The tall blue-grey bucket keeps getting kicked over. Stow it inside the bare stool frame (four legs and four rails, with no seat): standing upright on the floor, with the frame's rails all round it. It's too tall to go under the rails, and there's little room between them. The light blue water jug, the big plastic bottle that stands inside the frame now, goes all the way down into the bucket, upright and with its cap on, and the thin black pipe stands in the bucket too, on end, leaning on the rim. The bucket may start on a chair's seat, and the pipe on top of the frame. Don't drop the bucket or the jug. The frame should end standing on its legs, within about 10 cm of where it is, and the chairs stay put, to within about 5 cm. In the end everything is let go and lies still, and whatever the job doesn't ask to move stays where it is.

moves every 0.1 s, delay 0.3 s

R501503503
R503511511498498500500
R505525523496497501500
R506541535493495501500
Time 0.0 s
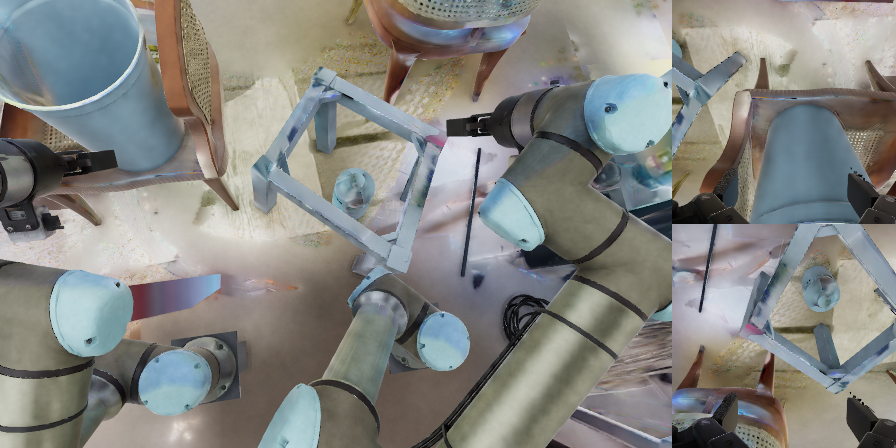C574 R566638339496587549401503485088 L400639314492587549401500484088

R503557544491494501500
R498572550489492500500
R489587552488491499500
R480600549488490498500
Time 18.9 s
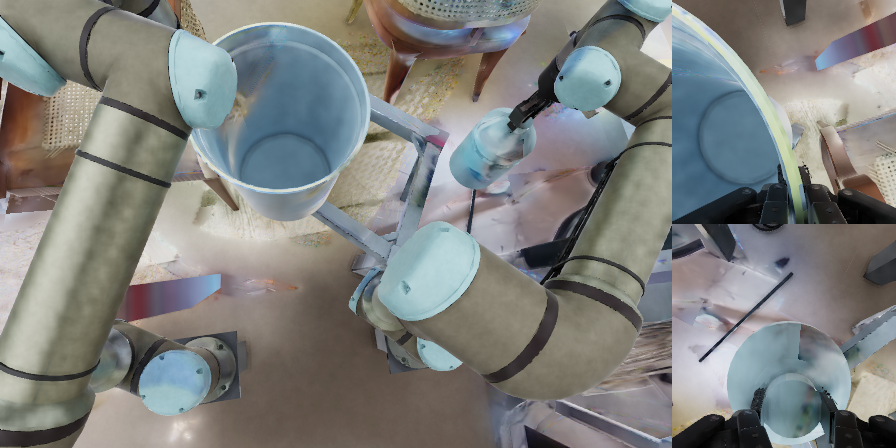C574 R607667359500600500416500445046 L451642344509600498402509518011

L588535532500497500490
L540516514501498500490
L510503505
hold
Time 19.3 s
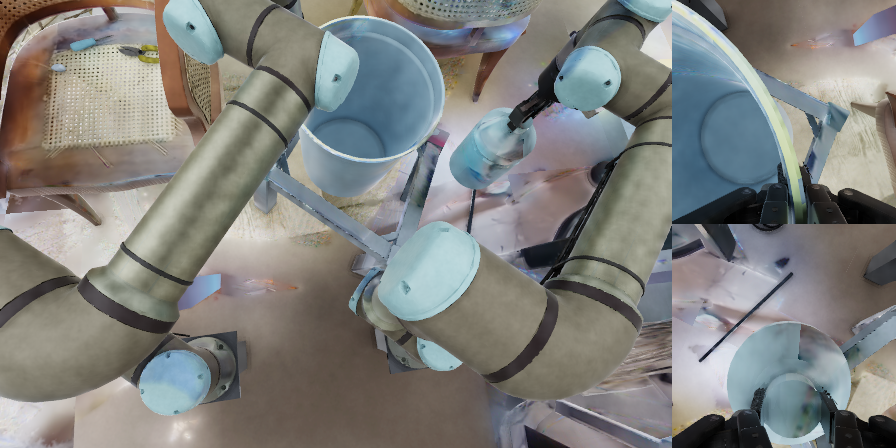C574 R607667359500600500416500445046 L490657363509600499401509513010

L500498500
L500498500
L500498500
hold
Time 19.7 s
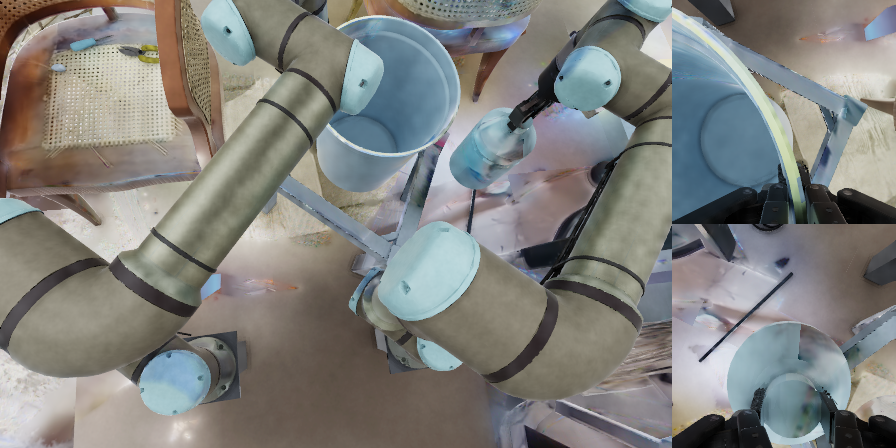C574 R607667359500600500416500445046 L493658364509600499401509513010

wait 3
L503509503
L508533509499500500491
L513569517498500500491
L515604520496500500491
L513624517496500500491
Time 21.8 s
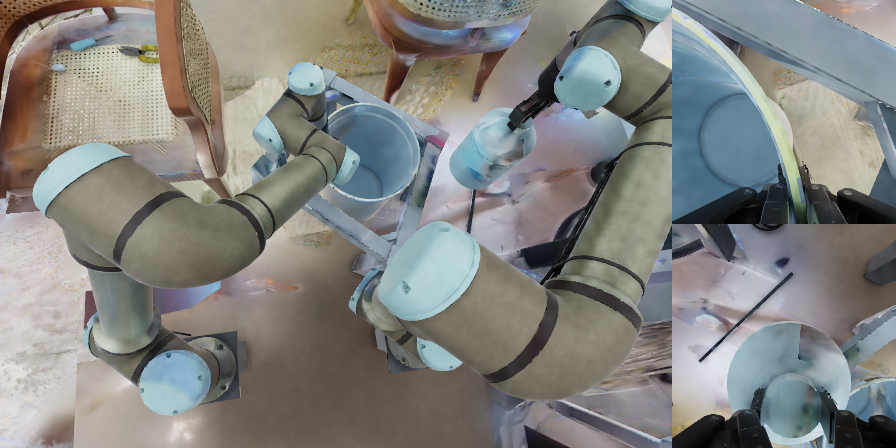C574 R607667359500600500416500445046 L497738367510599493401511511010

hold
L500507500
L500513500
L500517501
L500512501
L500512501
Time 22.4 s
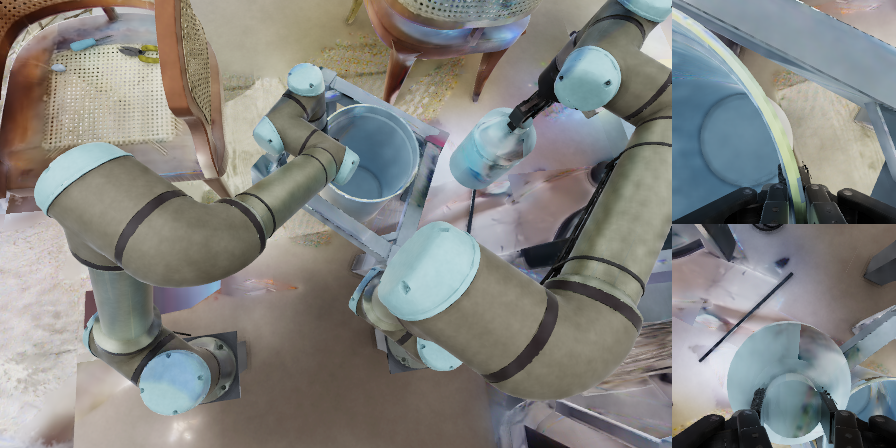C574 R607667359500600500416500445046 L496740367510599492401511511010

L500513500
L500515500
L500513500
L501511501
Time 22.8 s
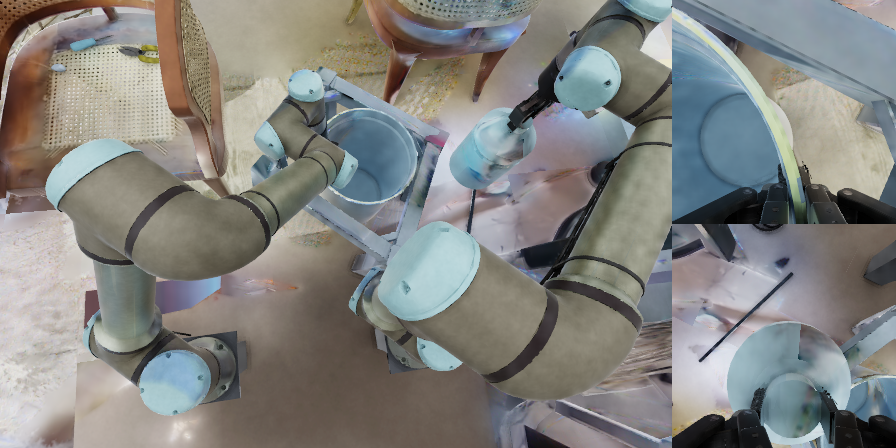C574 R607667359500600500416500445046 L496745367510599492401511511010

L501511501
L501510501
L500509500
L500508500
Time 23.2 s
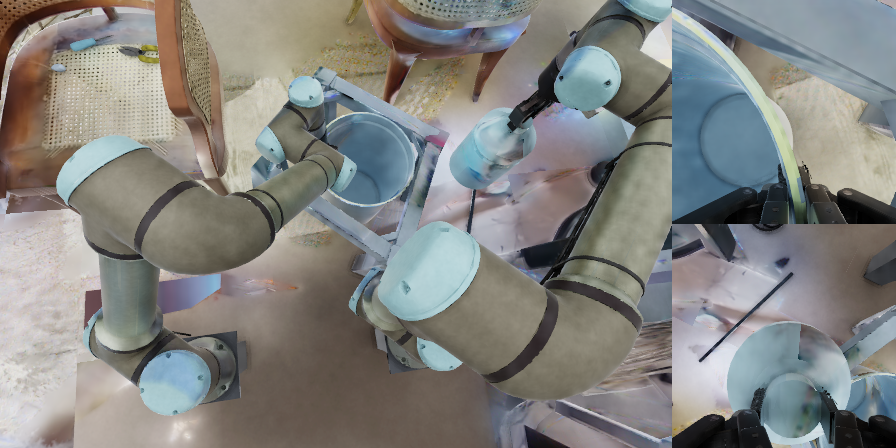C574 R607667359500600500416500445046 L496749367510599492401511511010

L500507500
L501506501
L501505500
L501505501
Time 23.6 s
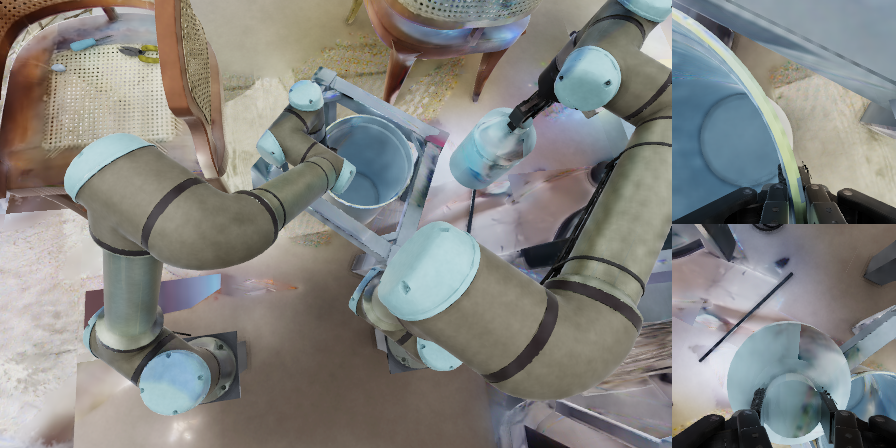C574 R607667359500600500416500445046 L496752367510599492401511511010

L501504501
L500504501
L501503501
L501503500
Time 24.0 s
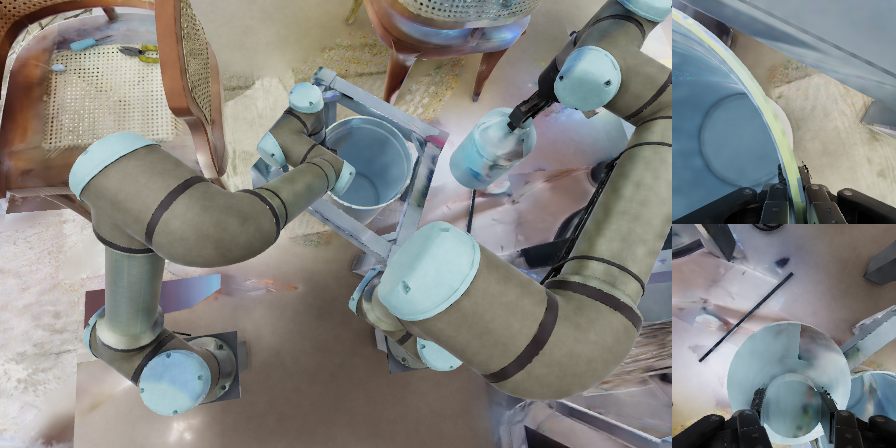C574 R607667359500600500416500445046 L496754367510599492401511511010

L501503500
L500503500
L501503500
L501503500
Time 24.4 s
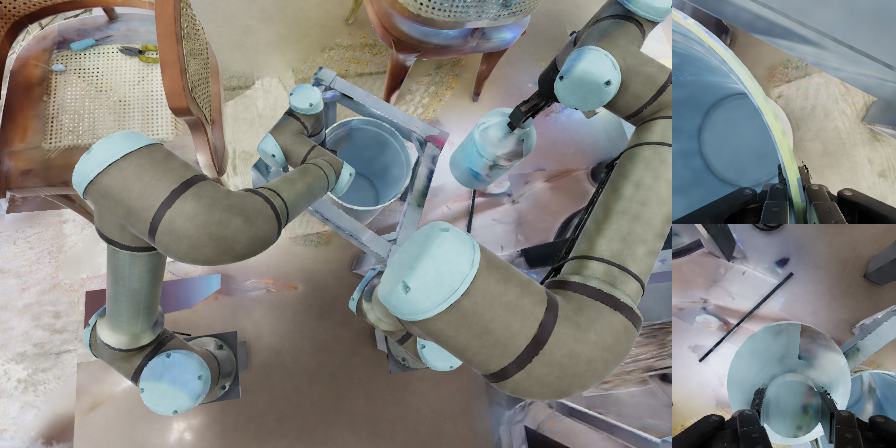C574 R607667359500600500416500445046 L496756367510599492401511511010

L501503501
L501503501
L501502501
L501501501
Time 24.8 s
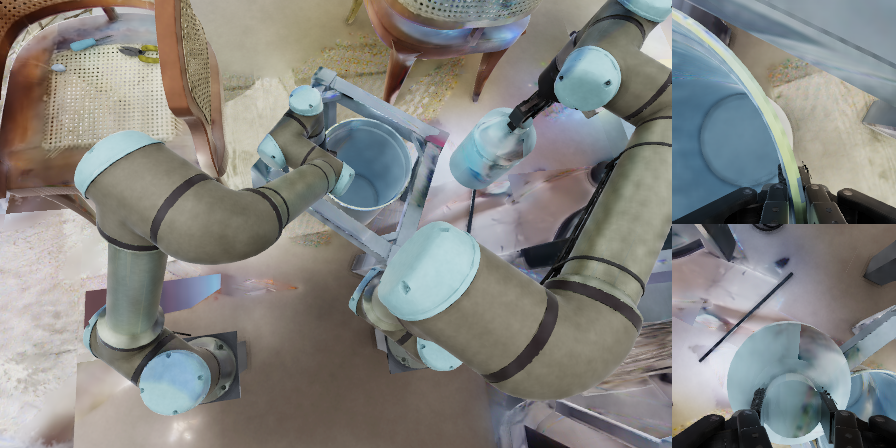C574 R607667359500600500416500445046 L496757367510599492401511511010

L501502501
L501502501
L501503500
hold
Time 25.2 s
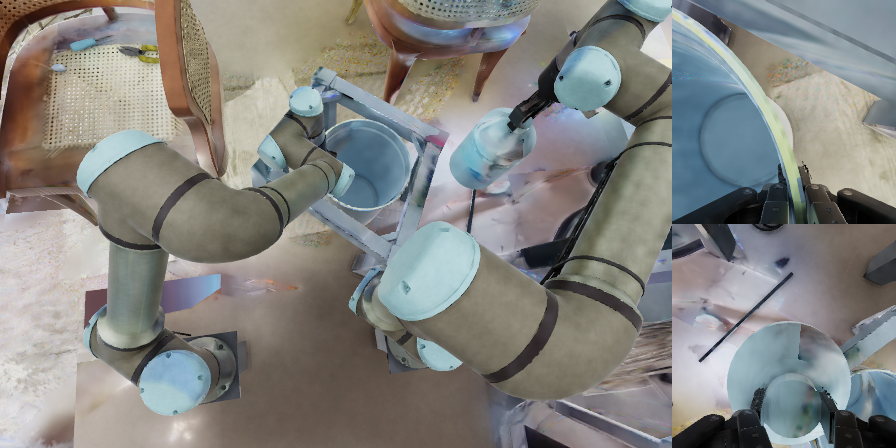C574 R607667359500600500416500445046 L496758367510599492401511511010

hold
hold
hold
L501499500500500500529
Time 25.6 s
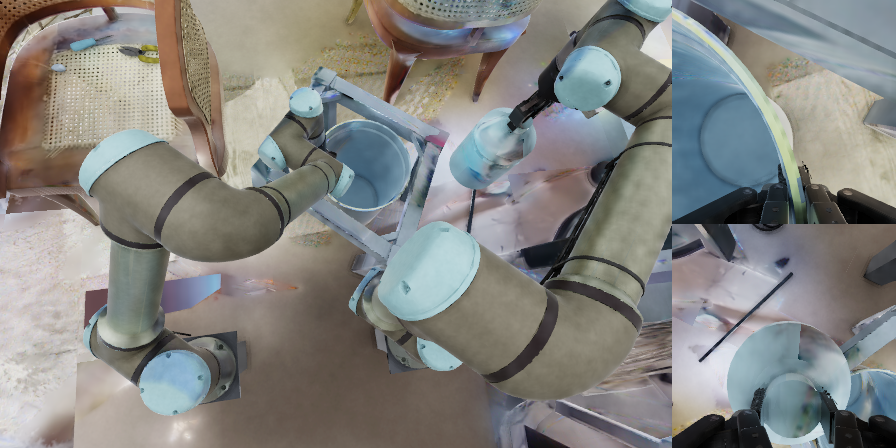C574 R607667359500600500416500445046 L496759367510599492401511511010

L500499500500500500529
L500497500500500500528
L499496501500500500517
L498490501500500500506
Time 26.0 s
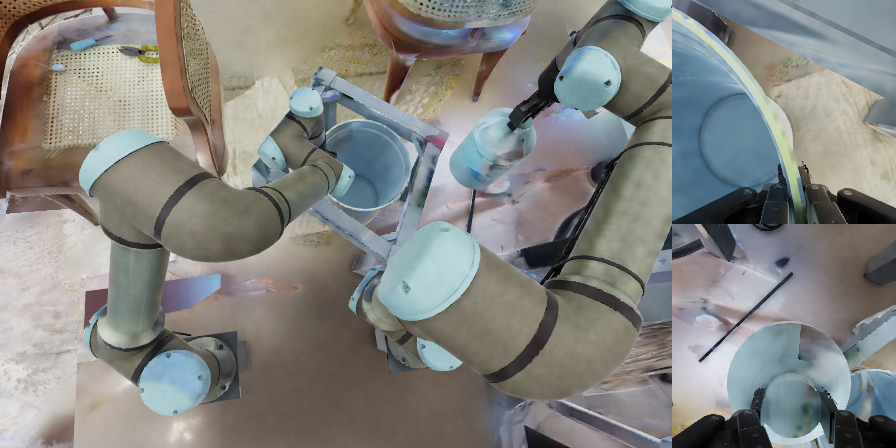C574 R607667359500600500416500445046 L497759367510599492401511511015

L498486502
L497482502
L497483502
L497482502
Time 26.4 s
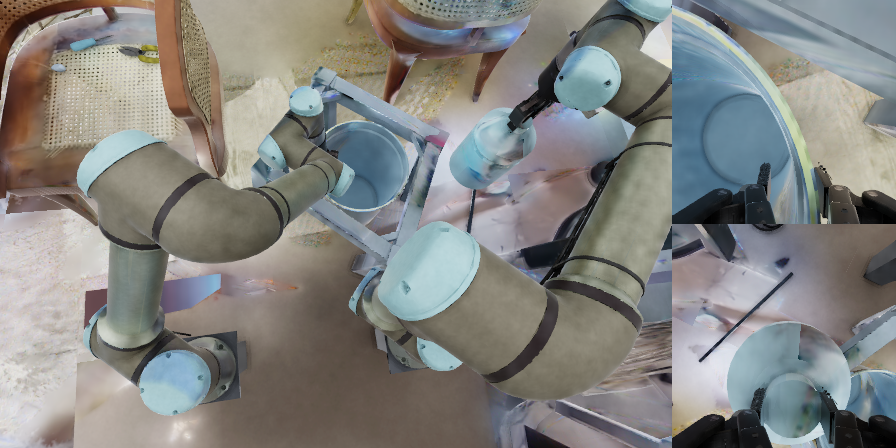C574 R607667359500600500416500445046 L497757367510599492401511511038

L497482502
L497482502
L497484502
L497484502
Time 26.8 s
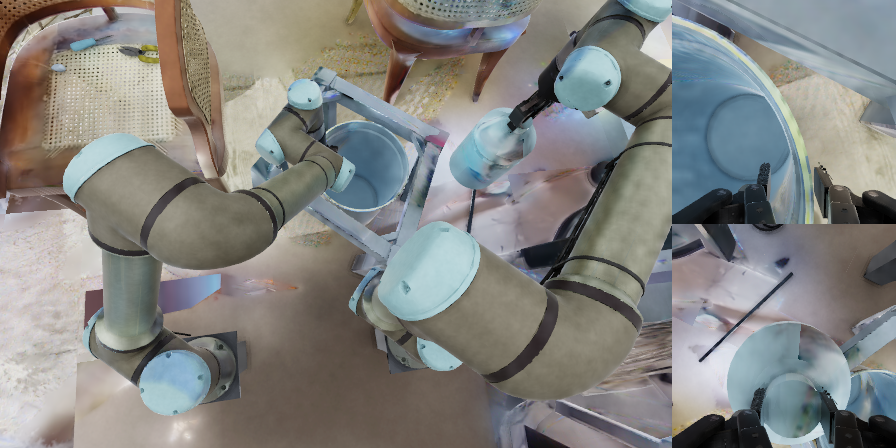C574 R607667359500600500416500445046 L496750368510599492401511511039

L497484502
L497483502
L497482502
L497482502
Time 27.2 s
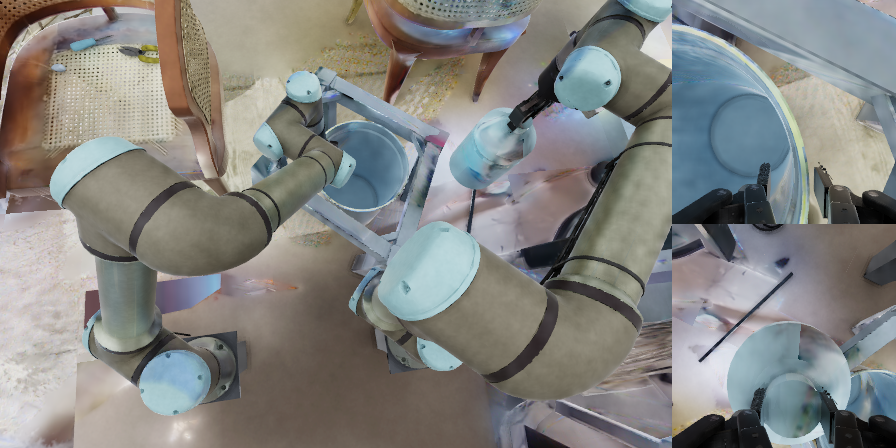C574 R607667359500600500416500445046 L495745368510599492401511511039

L497482502
L497483502
L497484502
L497490501
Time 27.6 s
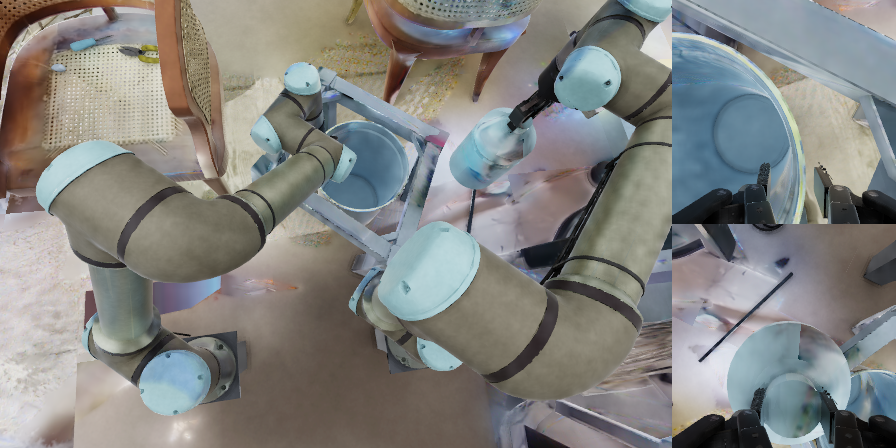C574 R607667359500600500416500445046 L495738369510599492401511511039

L498495501
L498499500
hold
hold
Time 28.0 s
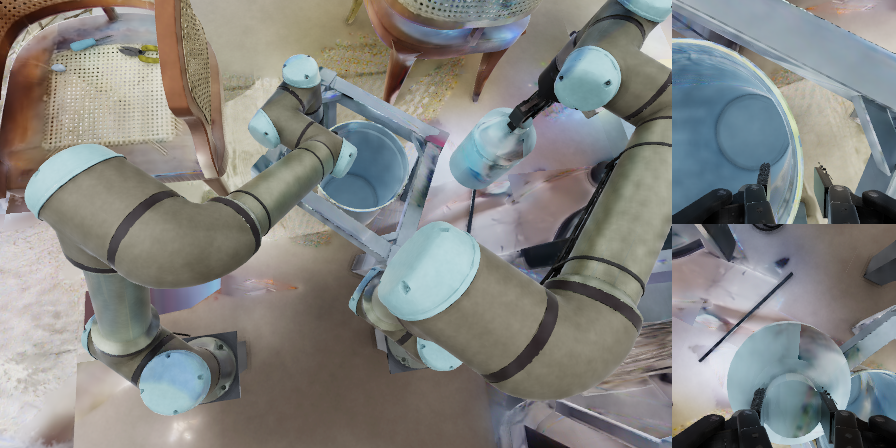C574 R607667359500600500416500445046 L494735369511599492401511511039

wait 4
L495495495
L482482483
L465466465
L449455447
L441454434
L438460428
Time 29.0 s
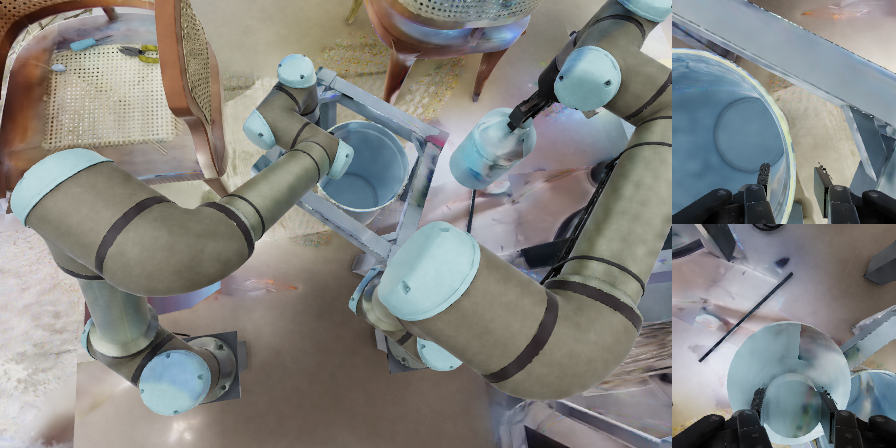C574 R607667359500600500416500445046 L490731365510599492401511511039

L443471430
L453481441
L470490461
L486496482
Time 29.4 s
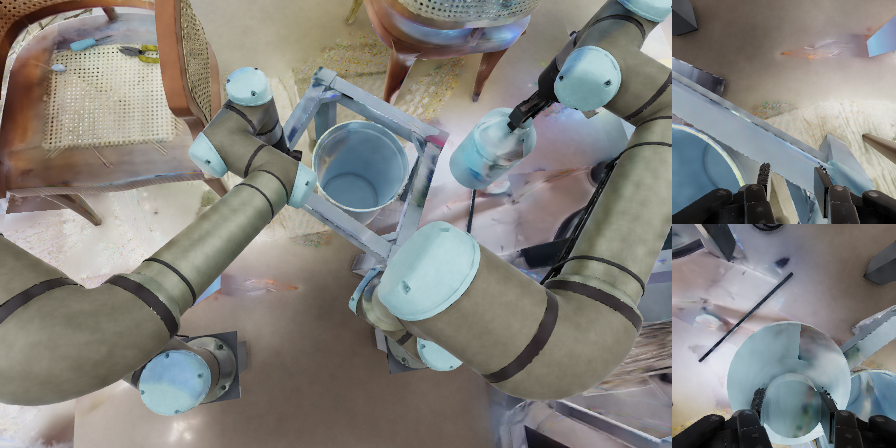C574 R607667359500600500416500445046 L470715342510599492401511511039

L497500496
hold
hold
hold
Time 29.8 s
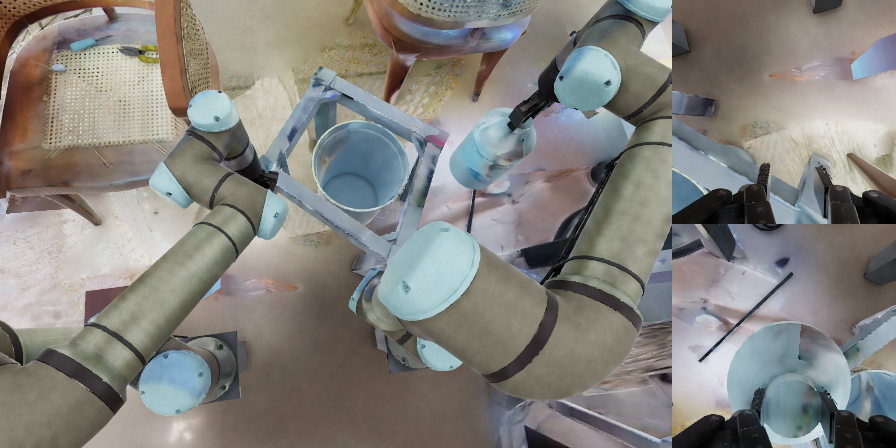C574 R607667359500600500416500445046 L459711329510599492401511511039

R490500502
R464500508
R428501513
R397501513
R379502505
R375502495
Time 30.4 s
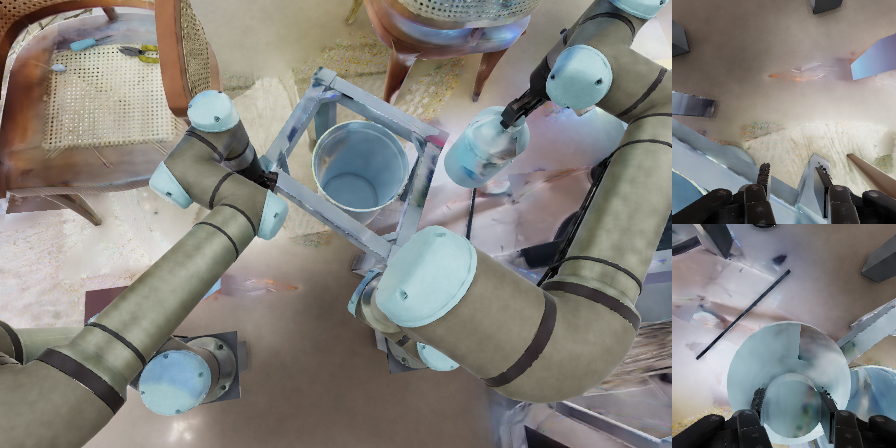C574 R595667361500600499416500445046 L459711329510599492401511511039

R384502485
R407501481
R440500484
R474500491
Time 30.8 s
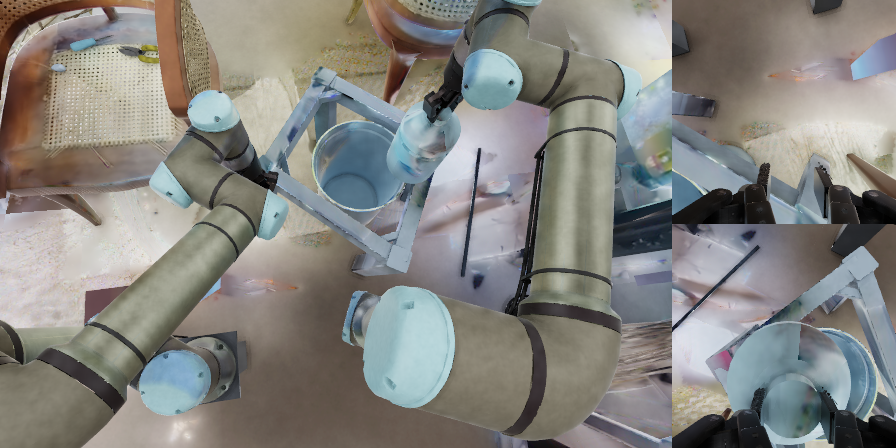C574 R557668361500600499416500445046 L459711329510599492401511511039

R494500497
hold
hold
hold
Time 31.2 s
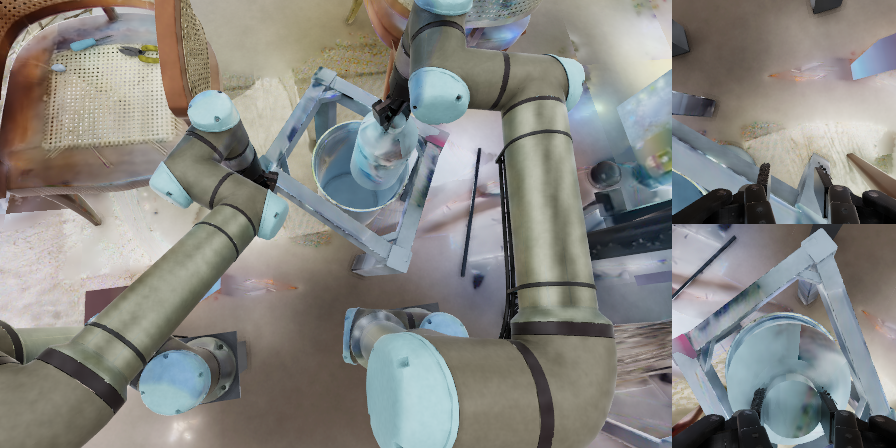C574 R537668356500600499417500445046 L459711329510599492401511511039

R500504503
R500517510
R500537521
R499558529
R498575532
R497588530
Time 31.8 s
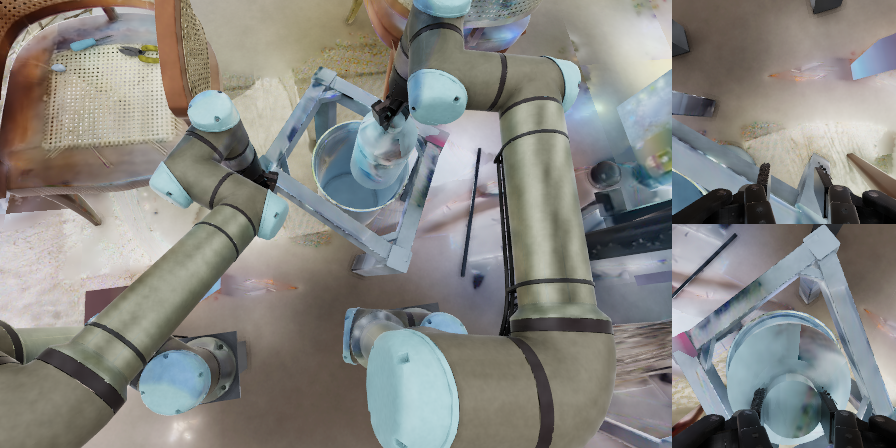C574 R537671358500600500416500445046 L459711329510599492401511511039

R497597526
R496602519
R495603509
R494598500
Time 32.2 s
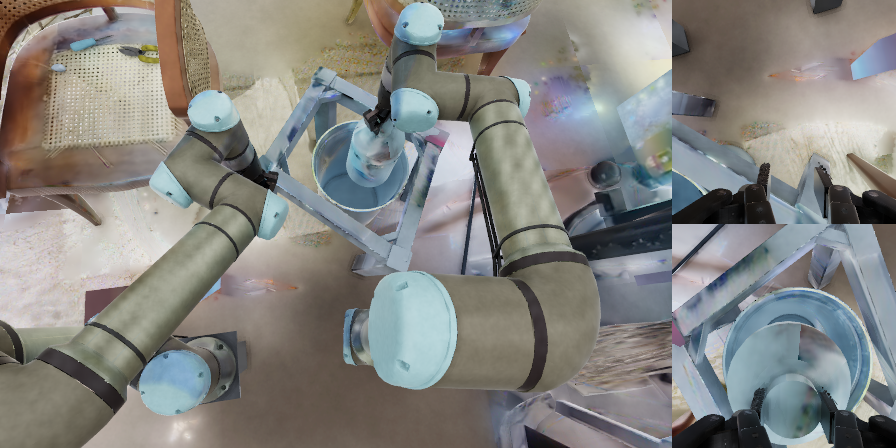C574 R536698369500600500416500445046 L459711329510599492401511511039

R495590492
R495579488
R496565485
R496548486
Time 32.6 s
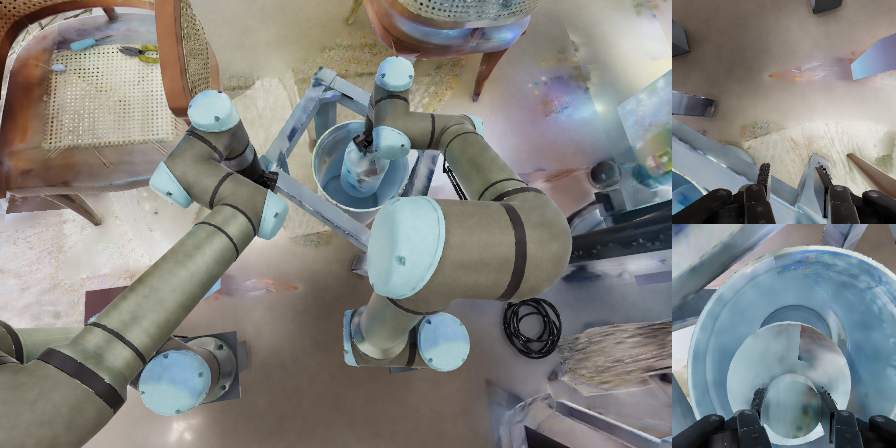C574 R535734373500600500416500445046 L459711329510599492401511511039

R498529490
R499513495
R499504498
R499502499
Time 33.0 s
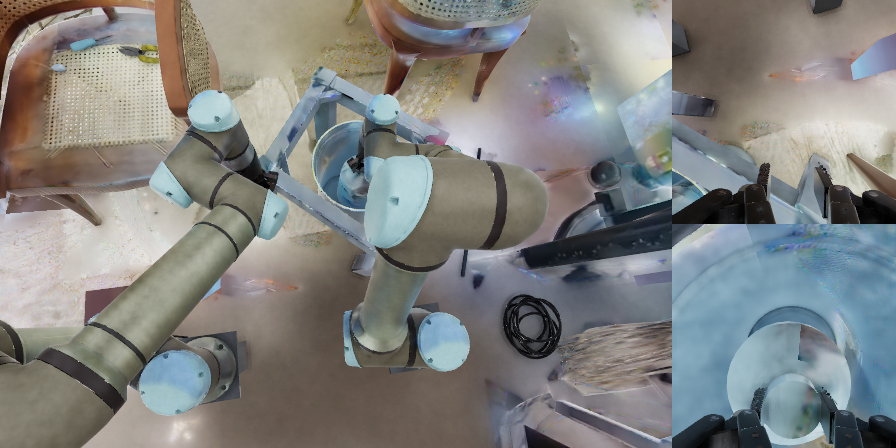C574 R533756368500600500416500445046 L459711329510599492401511511039

hold
hold
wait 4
R501504500
R503507500
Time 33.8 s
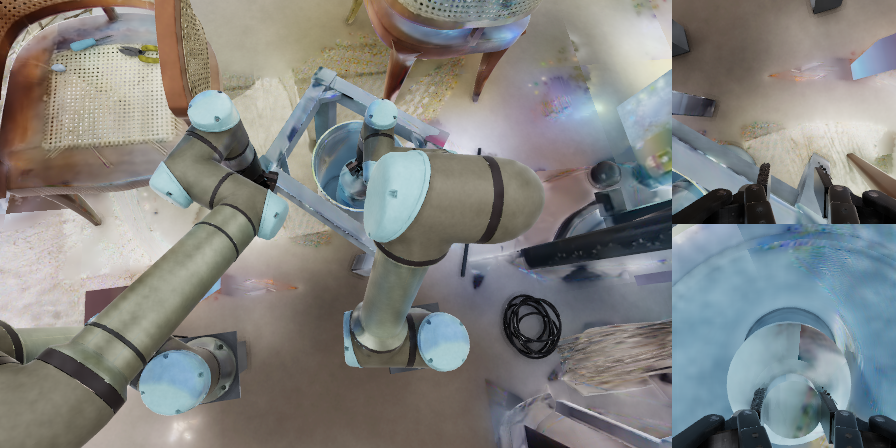C574 R533758367500600500416500445046 L459711329510599492401511511039

R503510500
R504509499
R503508499
R503507499
R502506499
R502506499
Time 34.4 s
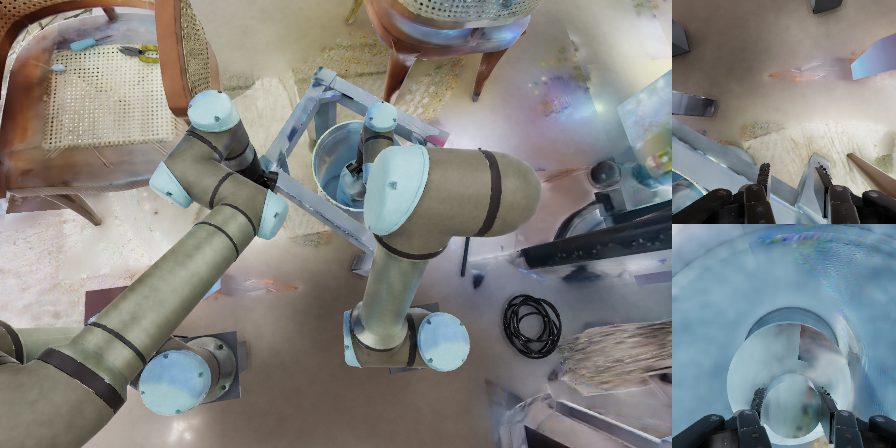C574 R534762367500600500417500445046 L459711329510599492401511511039

R503505499
R503506499
R503505499
R502505499
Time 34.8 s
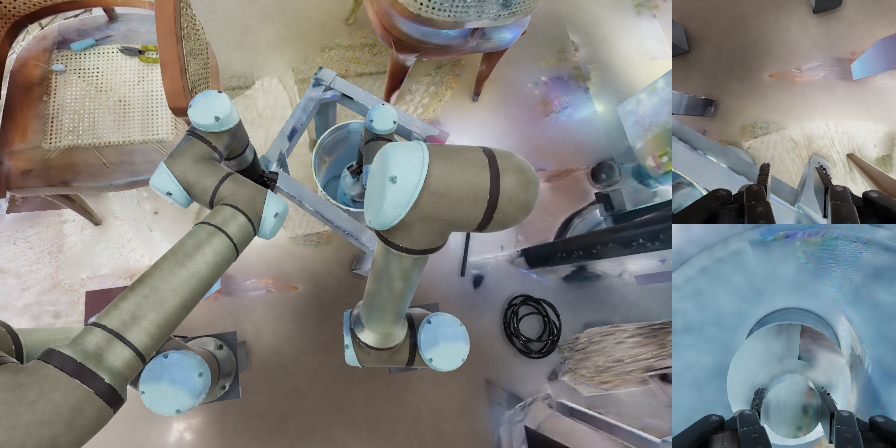C574 R534764367500600500417500445046 L459711329510599492401511511039

R502504500
R502504500
R502503500
R502502500
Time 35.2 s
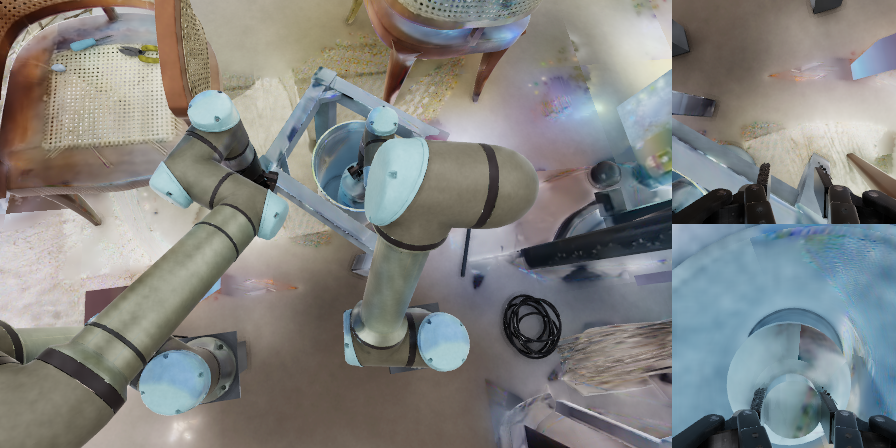C574 R535765367500600500417500445046 L459711329510599492401511511039

R501502499
R501503499
R501503499
R502503500
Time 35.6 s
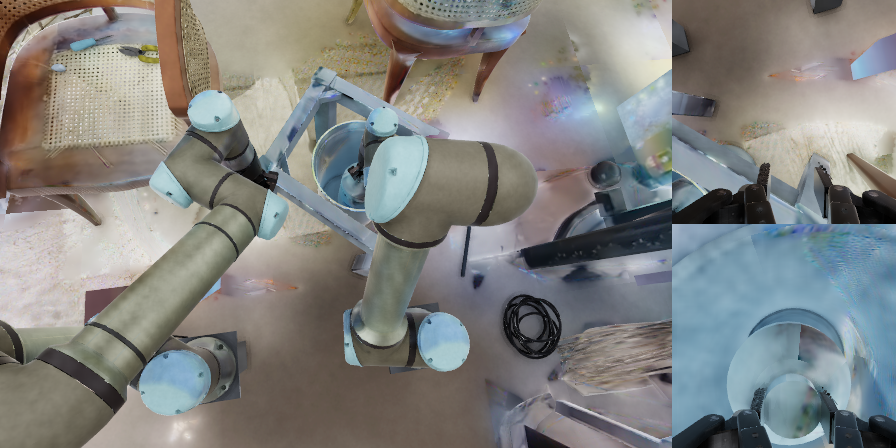C574 R535766367500600500417500445046 L459711329510599492401511511039

R502503500
R502503500
R501503500
R502503499
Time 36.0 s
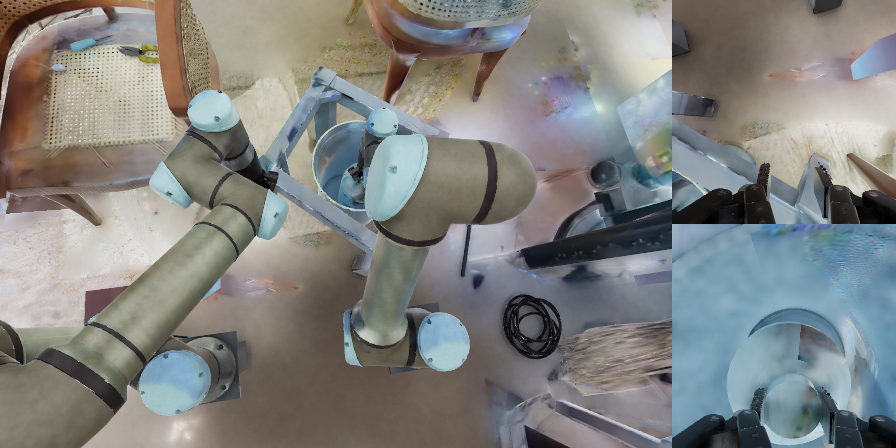C574 R535767367500600500417500445046 L459711329510599492401511511039

R502502499
hold
hold
hold
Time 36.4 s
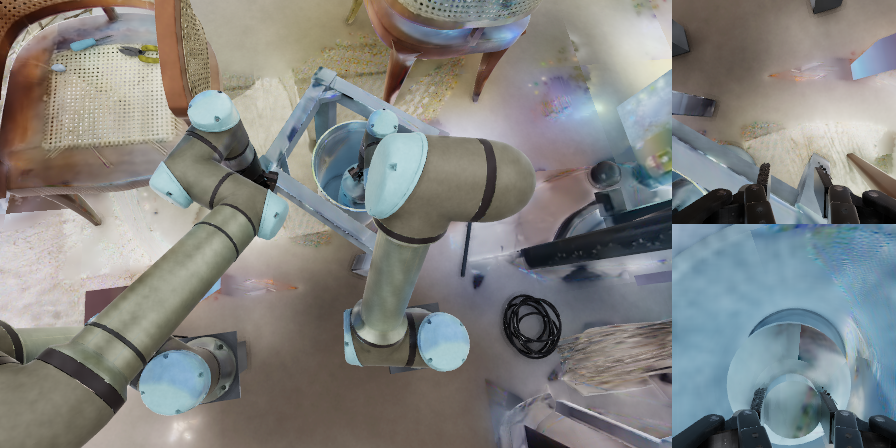C574 R536768367500600500417500445046 L459711329510599492401511511039

R500500500500500500518
R500500500500500500518
R500498500500500500518
R500496500500500500512
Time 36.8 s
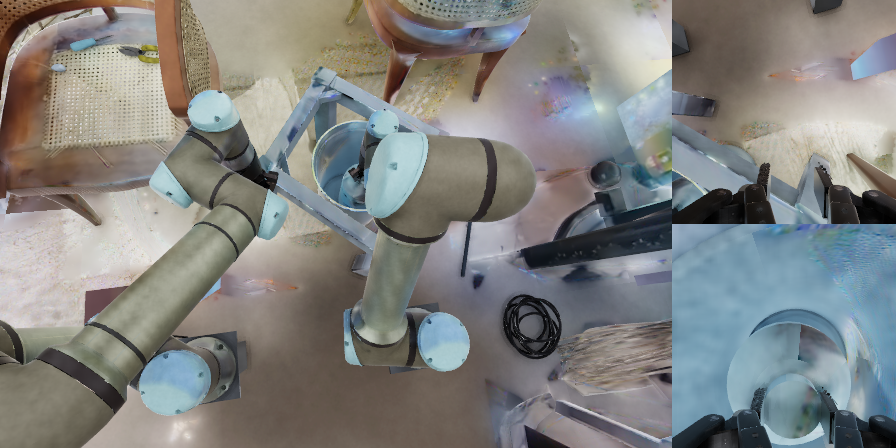C574 R536768367500600500417500445046 L459711329510599492401511511039

R500490500
R500486501
R500482501
R500482501
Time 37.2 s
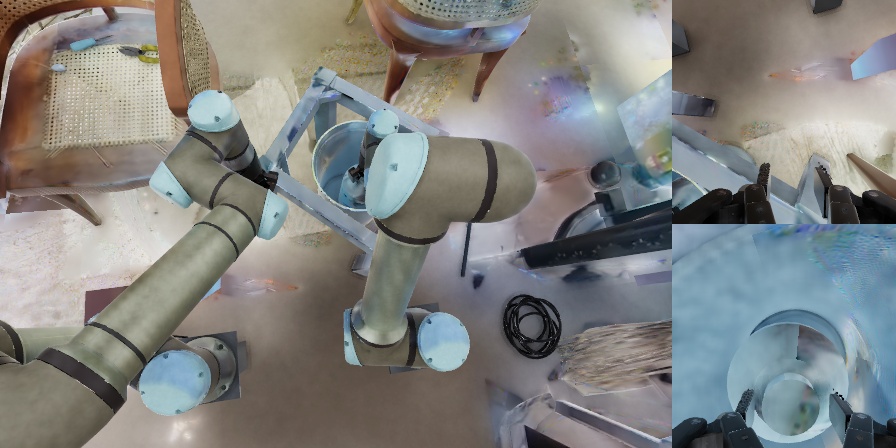C574 R536767367500600499417500445064 L459711329510599492401511511039

R500482501
R500482502
R500482502
R500486502
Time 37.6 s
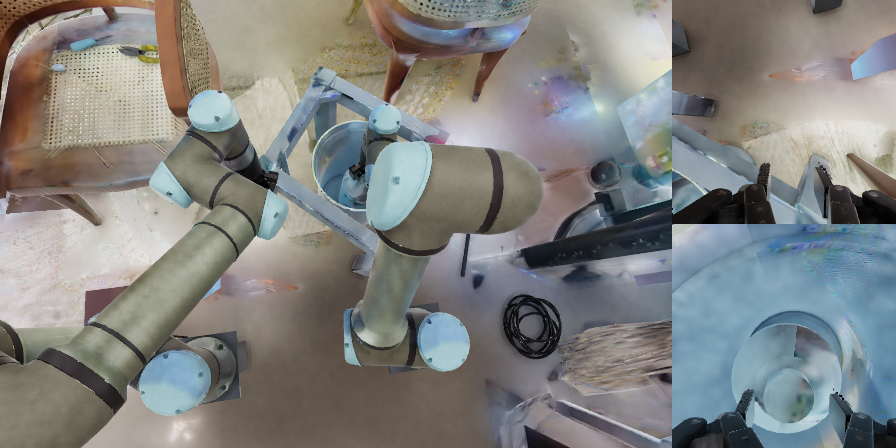C574 R536762367500600499417500445064 L459711329510599492401511511039

R500493501
R500498501
R500499502
hold
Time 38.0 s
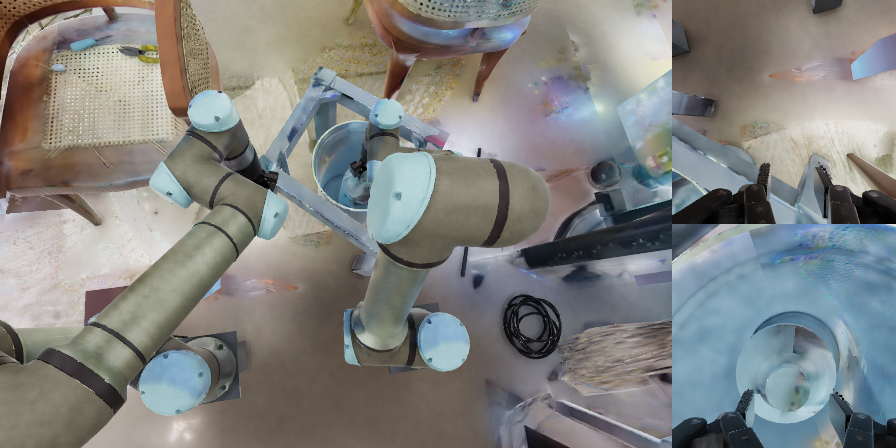C574 R536757367500600499417500445064 L459711329510599492401511511039

hold
hold
hold
R504491506501503503500
R517469522501510511500
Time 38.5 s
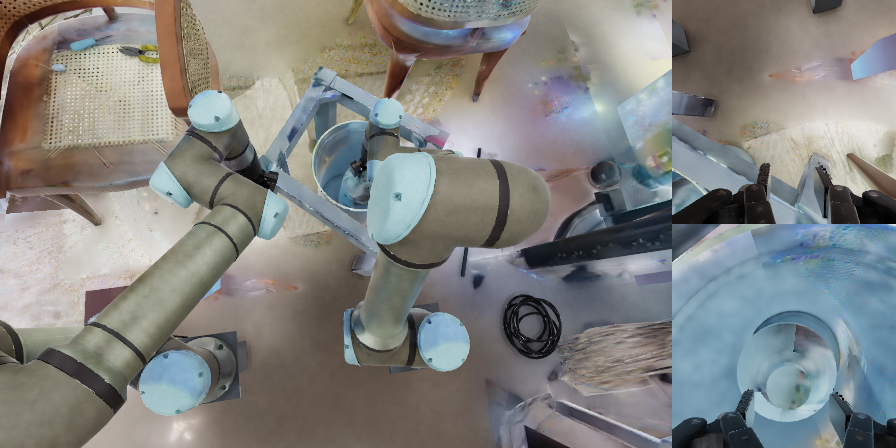C574 R536757367500600500417500445064 L459711329510599492401511511039

R535437541503520521500
R554407553505528529500
R563390549507530531500
R562392538508527527500
R545421522506519518500
